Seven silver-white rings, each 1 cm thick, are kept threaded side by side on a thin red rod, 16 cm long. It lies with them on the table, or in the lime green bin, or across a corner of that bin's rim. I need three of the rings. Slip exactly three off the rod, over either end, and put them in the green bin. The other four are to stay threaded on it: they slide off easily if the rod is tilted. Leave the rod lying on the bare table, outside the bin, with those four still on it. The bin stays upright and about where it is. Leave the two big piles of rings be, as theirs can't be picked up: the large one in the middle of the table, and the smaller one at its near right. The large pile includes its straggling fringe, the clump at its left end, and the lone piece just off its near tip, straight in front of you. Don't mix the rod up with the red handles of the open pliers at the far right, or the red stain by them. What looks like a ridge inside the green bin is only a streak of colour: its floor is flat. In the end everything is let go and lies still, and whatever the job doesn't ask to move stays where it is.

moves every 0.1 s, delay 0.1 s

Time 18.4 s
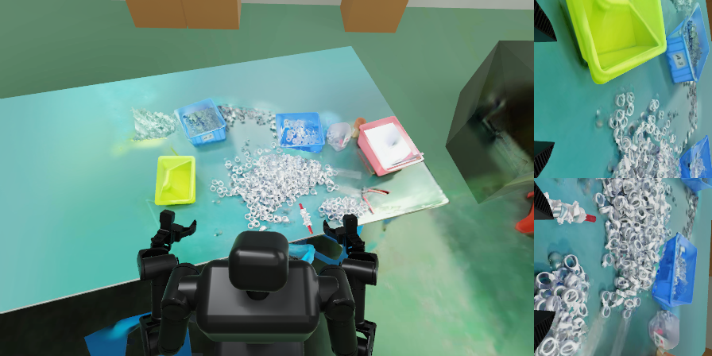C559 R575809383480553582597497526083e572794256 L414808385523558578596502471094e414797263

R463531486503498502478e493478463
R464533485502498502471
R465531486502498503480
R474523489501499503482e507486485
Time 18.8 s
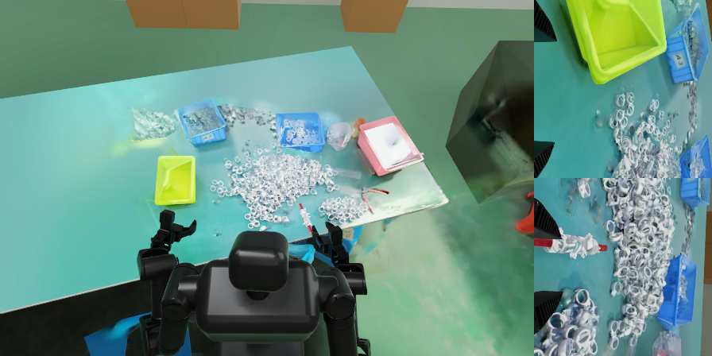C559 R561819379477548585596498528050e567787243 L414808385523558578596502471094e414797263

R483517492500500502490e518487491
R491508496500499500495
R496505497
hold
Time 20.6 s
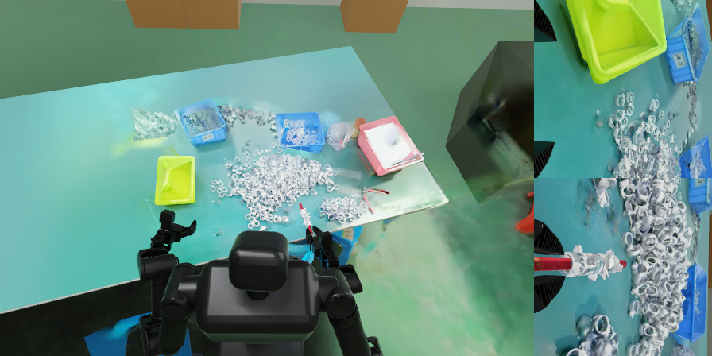C559 R554833380475547585596500528014e578785245 L414808385523558578596502471094e414797263

R499501499500500500487
R500501499500500500487
R499501499500500500487
hold
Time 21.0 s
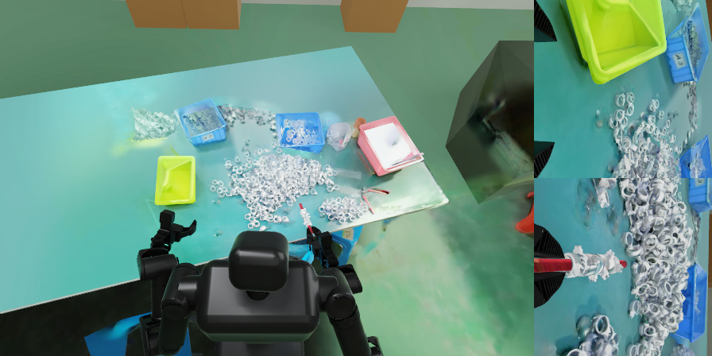C559 R554833380475546585596500528014e578784245 L414808385523558578596502471094e414797263

R500497500
R500493500
R498483501500499500490
R495474502501498500490
R485468505502494500490
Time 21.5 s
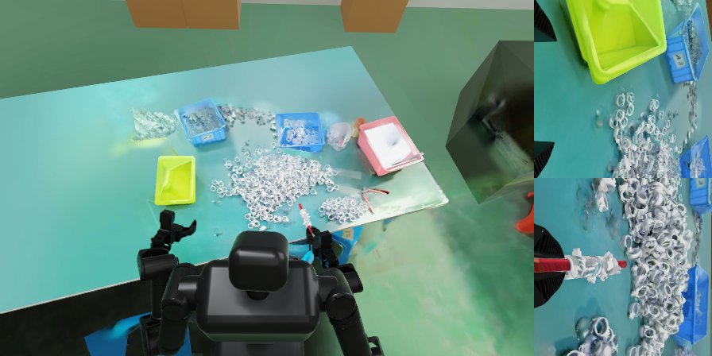C559 R553829380474548584596501529014e580784246 L414808385523558578596502471094e413796263

R475468506502490500490e518499511 Le493496498
R465470508502486500490e522502519 L502501500498503501500e482494502
R458474508502483500490 L501502500496507502500
R451482509502479500490 L506504502493514503491
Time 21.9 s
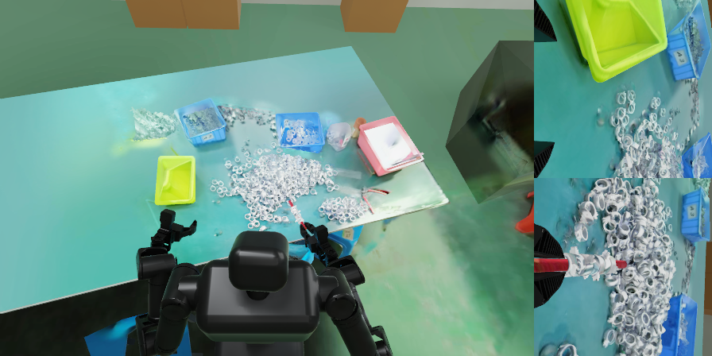C559 R540820381459548577588501547014e587785254 L415808385527560575594502466094e406794266

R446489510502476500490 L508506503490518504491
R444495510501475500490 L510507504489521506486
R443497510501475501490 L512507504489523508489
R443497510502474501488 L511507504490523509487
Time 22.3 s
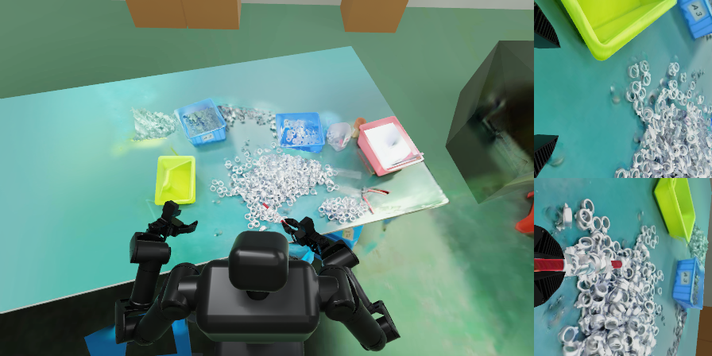C559 R519818383436547561570501572006e594788270 L418810386540571558582501443083e390786275

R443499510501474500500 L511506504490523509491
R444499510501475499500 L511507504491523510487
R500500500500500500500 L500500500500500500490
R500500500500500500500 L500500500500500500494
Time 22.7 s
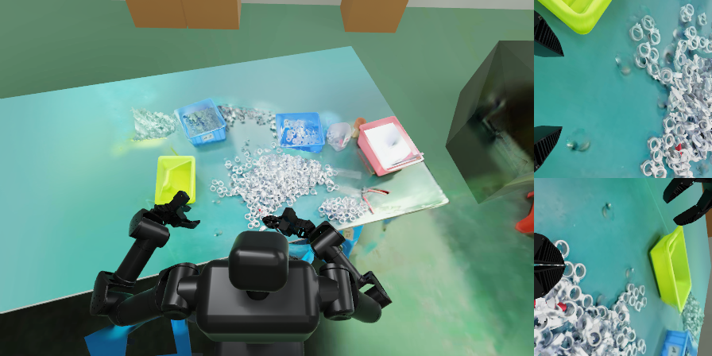C559 R501817386421546541547501588000e595791292 L421812388544581539564502423067e375772289

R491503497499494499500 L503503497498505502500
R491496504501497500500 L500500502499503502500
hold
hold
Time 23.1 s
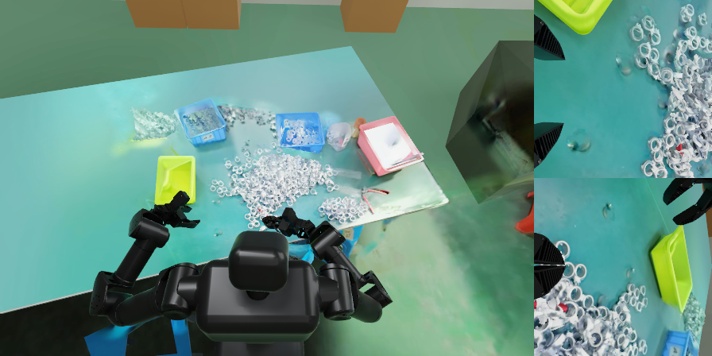C559 R499818384420547537542501591000e595791292 L422813387544582536561502421065e374772289

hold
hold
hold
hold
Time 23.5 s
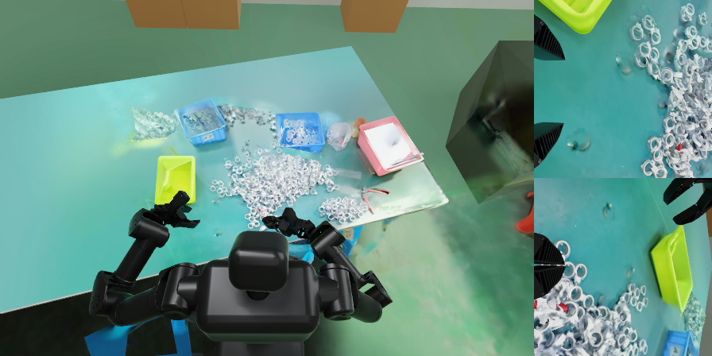C559 R499818384420547537542501591000e595791291 L422813387544582535561501421065e374772289

R505501498501503500514
R511502496501506500507
R523507490500511500516
R534510486500516500512
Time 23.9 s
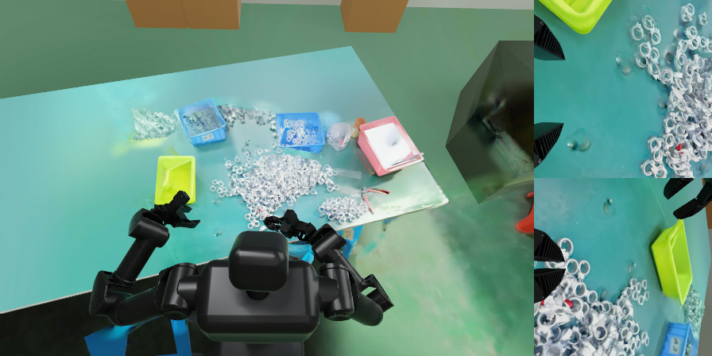C559 R504819384424546545551500586008e596789284 L422813387544582535561501421065e374772289

R537513482500518500522
R536512482500518499516
R527509486499514499516
R517505490499509500509
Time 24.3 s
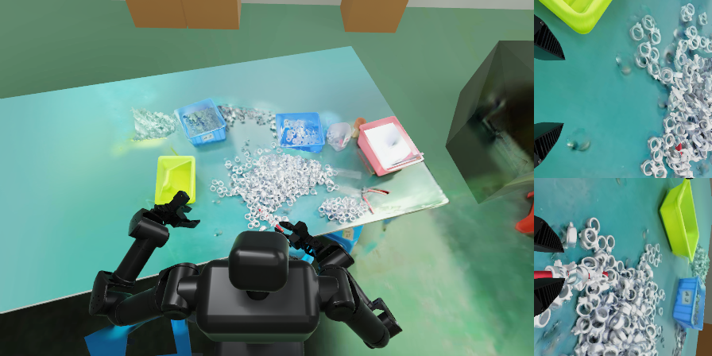C559 R517824378437547562570500571030e596786267 L422813387544582535561501421065e374772289

R509502496500504500505
R503501498
hold
hold
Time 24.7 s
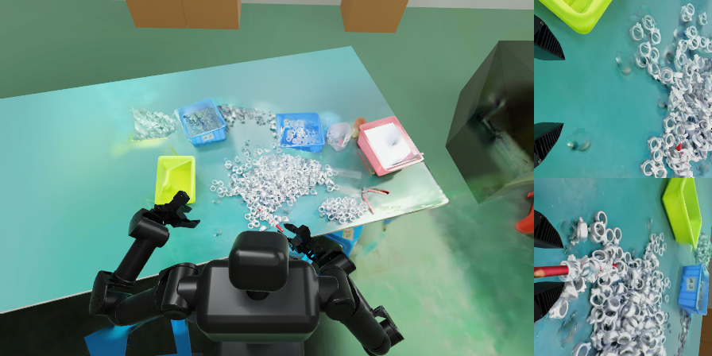C559 R519824377439547564573500569035e595785263 L422813387544582535561501421065e374772289

hold
R500503502
R499506505500499500500
R497514509500498500495
R496519512500497500495
R496519510
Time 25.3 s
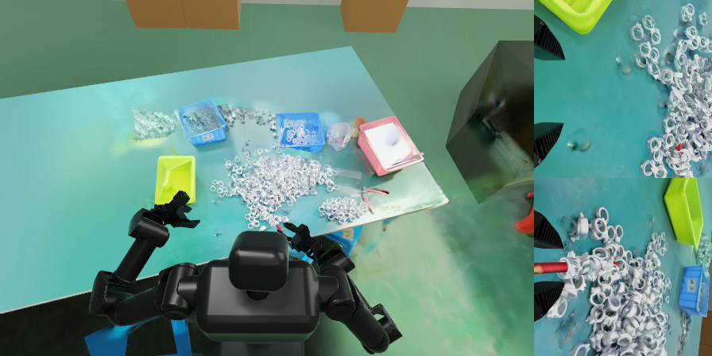C559 R518828380438547563571499571032e594786265 L422813387544582535561501421065e374772289

R496516508
R496511504
R497508502
R499504501500499500469
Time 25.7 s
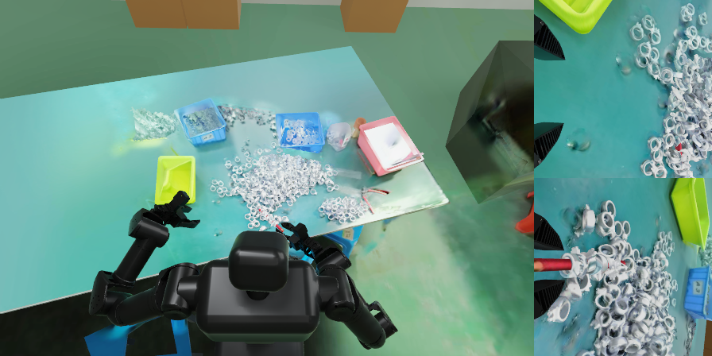C559 R517833382438547563571499571031e593789268 L422813387544582535561501421065e374772289

R499502500500499500469
R500501500500500500479
R500501499500500500487
R500501499500500500487
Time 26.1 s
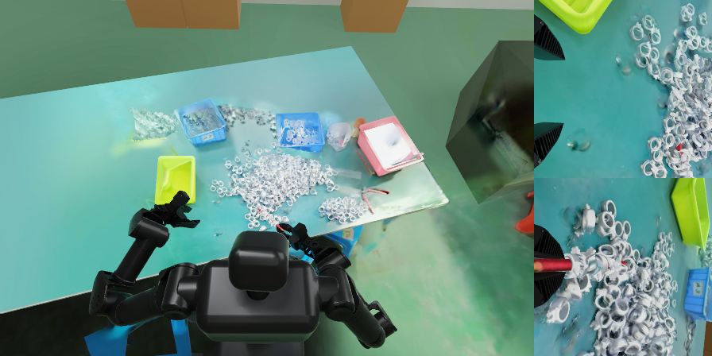C559 R517833382437547562570499571013e593789269 L422813387544582535561501421065e374772289

R500501500500500500487
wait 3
R500497499 L500500500500500500477
R500493499 L500500500500500500477
R500483500 L500500500500500500482
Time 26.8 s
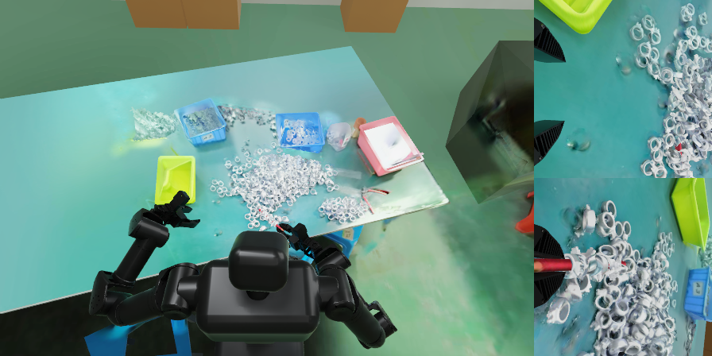C559 R517833382437547562570499571013e593789269 L422813387544582535561501421049e374772289

R500474502 L500500500500500500493
R492470503501496501490
R485470504501494501490
R475474507502490501490
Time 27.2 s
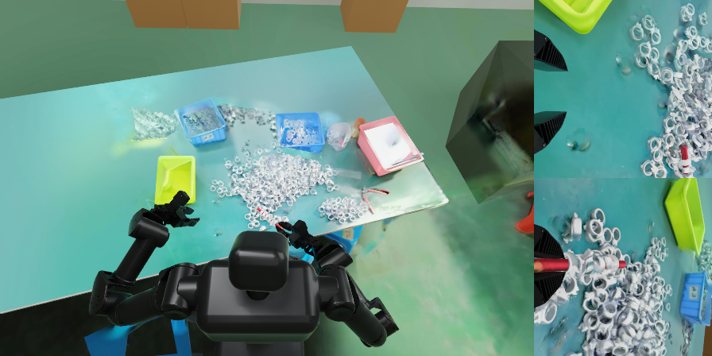C559 R515825382436548560568500573013e594788272 L422813387544582535561501421043e374772289

R465477507502485501490
R459486507501481501490 L502500501499503501500
R457492509501480500490 L503501501498506503500
R455497510501479500490 L506503502497512506500
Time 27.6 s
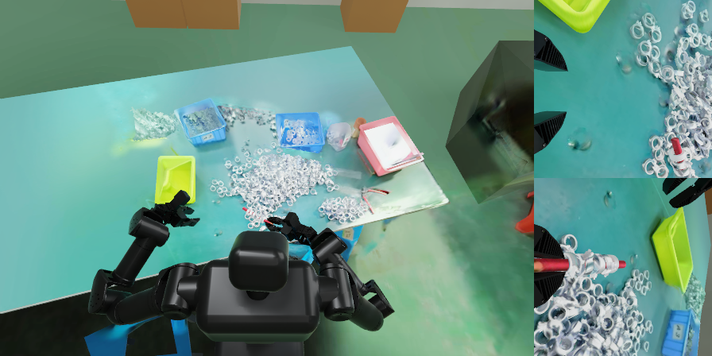C559 R499819384422547541546501589013e593791289 L423813387544584532558501419043e373769293

R453497510501478500490 L509505502495517508500
R453498510501479500490 L509506503495519510500
R454499510501481500490 L509506504495520511500
R456504509501486500490 L509505504496520511500
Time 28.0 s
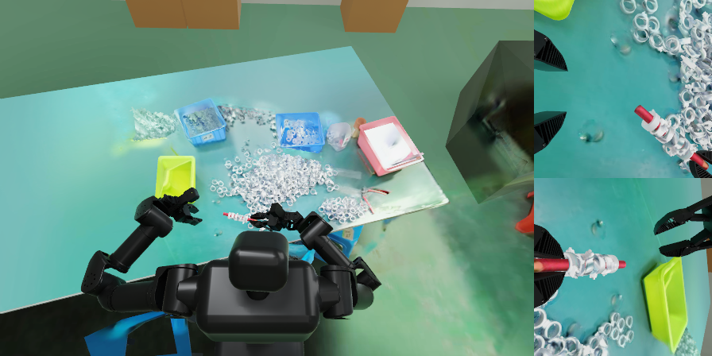C559 R482819386414547518521500598013e587793307 L426815388540590516538500407043e369761303

R458507509501490501490 L510504505497520511500
R460509506500492501490 L511505505498520511500
R462510507500493500490 L512505505499519510500
R472506505500495500490 L509503504500514508500
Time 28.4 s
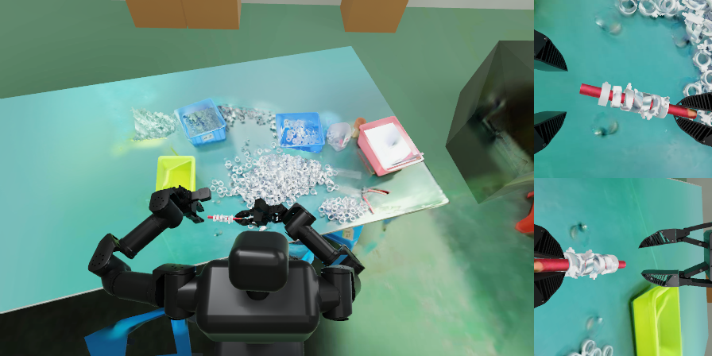C559 R463824389412547505505500600013e575794320 L429818389525597501507499400043e372758316

R481503504 L506502503500509505500
R491500503 L504501501500504502500
R496497501 L502500500
R499496501
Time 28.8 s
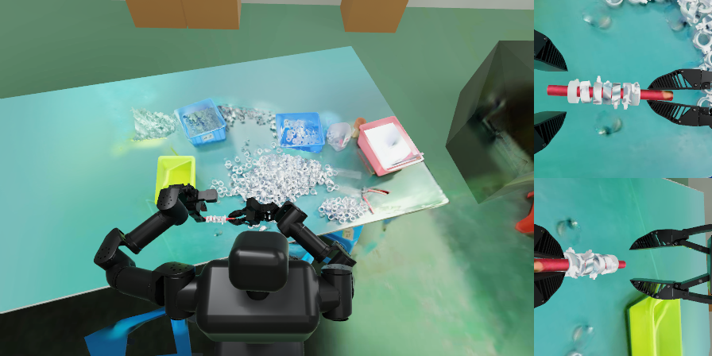C559 R459825389412547503503500600013e570794324 L431819390521598499500499400043e374759319

R499497501
R499497501
R499496501
R499497501
R499498500
R499498500
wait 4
L496506501500501500489
L491511501500501500489
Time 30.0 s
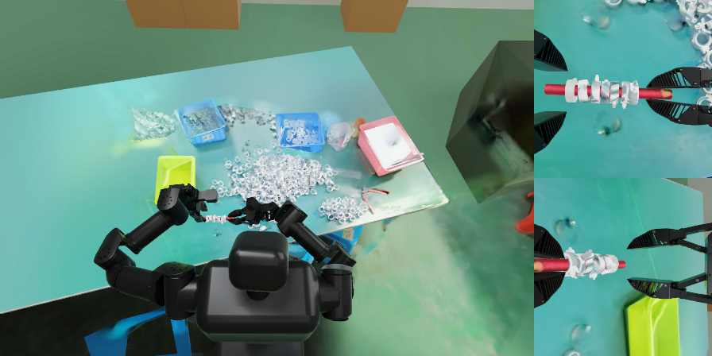C559 R459825390412547503503500600013e570794324 L431819390521598499498500400041e374759319

L489518500499501500482
L490520500499501500487
L498516499499500500491
L506510499
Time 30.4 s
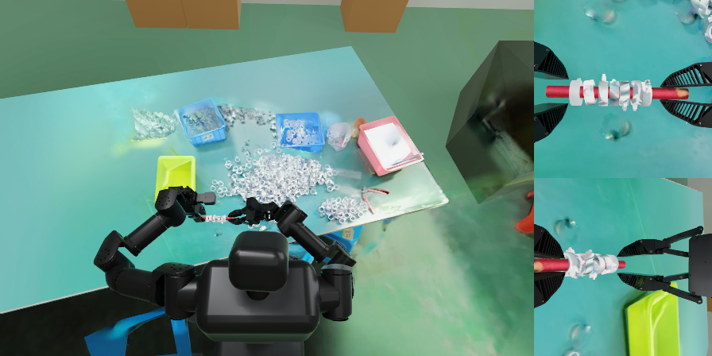C559 R459825390412547503503500600013e570794324 L428825390521598498497499400023e374760318

L510505499
L509503499
L505500500500500500506
L501499500500500500506
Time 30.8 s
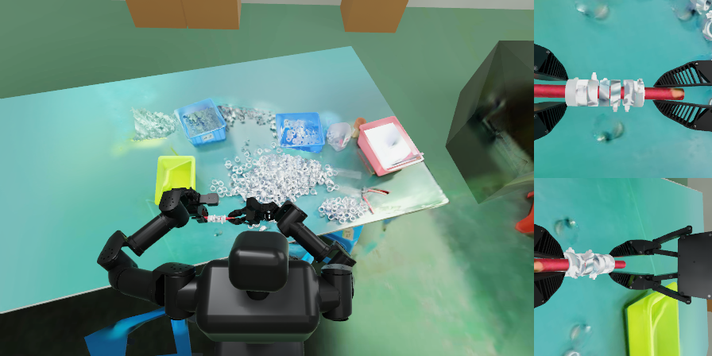C559 R459825390412547503503500600013e570794324 L431827390521598498497499400023e375762319

L500494500501500500519
L501489499500500500517
L509484498500500506516
L516481498502499513508
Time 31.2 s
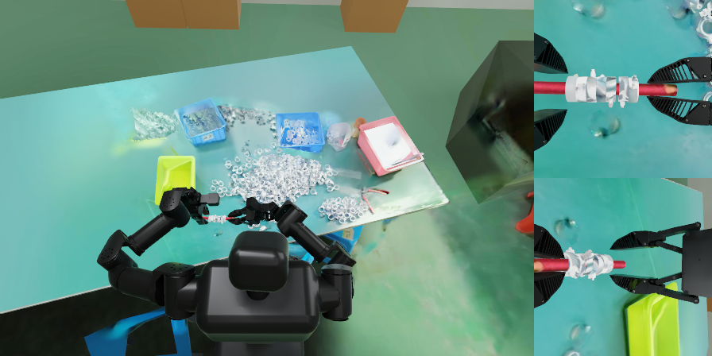C559 R459825390412547503503500600013e570794324 L431823389517599498499498400042e376762322

L523488496502501513500
L519495496501502513500e517488534
L509499498500501508500e509487522
L502498501
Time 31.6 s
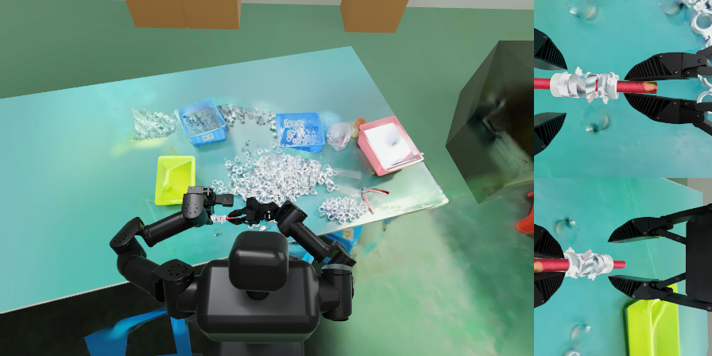C559 R459825390412547503503500600013e570794324 L439820388500600499497499400045e381761331

L498499501
hold
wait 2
L499505501
L500510500
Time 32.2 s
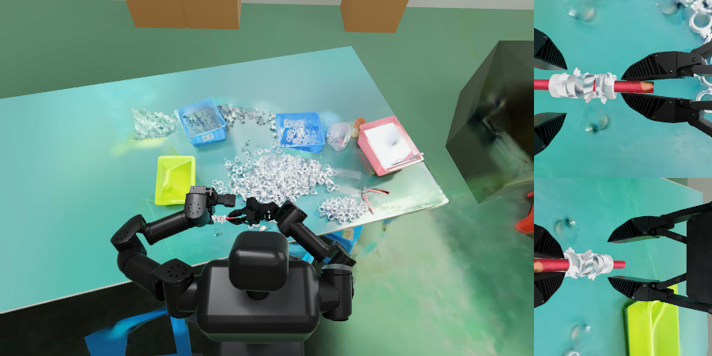C559 R459825390412547503503500600013e570794324 L439820388500600499498499400045e382760333

L500519499
L501524498e500501500
L501525497e500500500
L499521498
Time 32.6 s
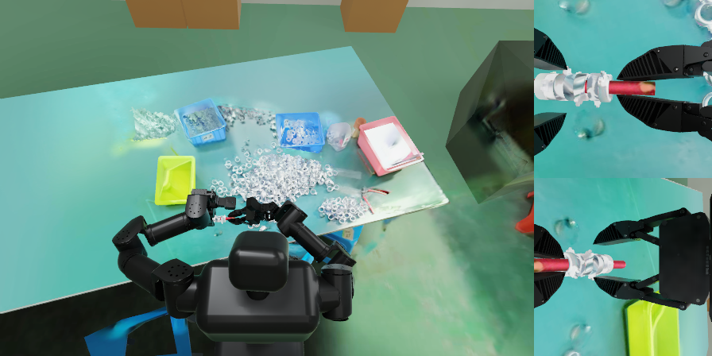C559 R459825390412547503503500600013e570794324 L439829388500600499497499400045e382761332

L500516498500500500493
L502514495499500499493
L502509499499500499490
L502505502499501500493
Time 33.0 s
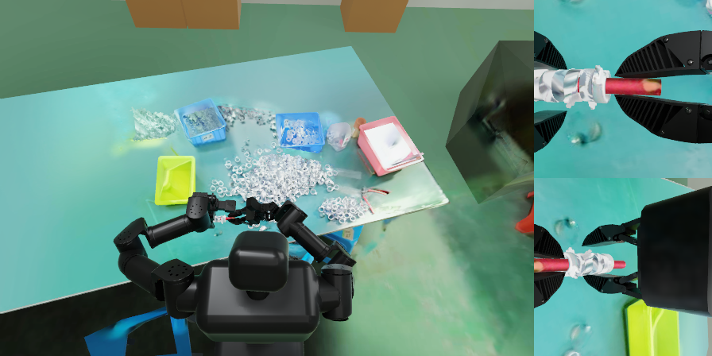C559 R459825390412547503503500600013e570794324 L438834388500600500498500400040e383762332

L502502504500501500491
L502501505500500500493
L502500503500500500467e501495505
L502500501500500499469e500494504
